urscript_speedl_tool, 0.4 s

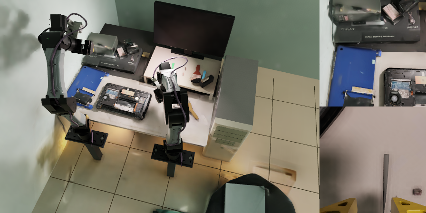R 17 1206 755, -10 99 10, 86 4 50, 26. L -365 909 854, 16 78 60, 97 -2 -23, 94. Camera 1284, 0 86 51, 100 0 0

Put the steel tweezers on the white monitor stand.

speedl(in_tool([-0.013, 0.011, 0.032, 0.00, -0.01, 0.02]), a=5) # right
rq_move(184) # right
speedl(in_tool([0.000, 0.000, 0.000, 0.00, 0.00, 0.00]), a=5) # left
rq_move(0) # left
